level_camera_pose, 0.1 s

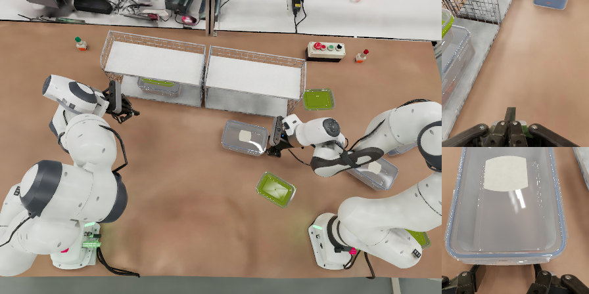R 269 1149 369, -46 88 11, 22 0 97, 61. L -303 1077 476, 61 79 7, 12 0 -99, 0. Camera 1176, 5 95 29, 100 -5 0
R567787342454588511522500597061 L424769369561579507512500401000

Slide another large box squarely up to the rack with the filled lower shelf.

R555787345454588511523500597061
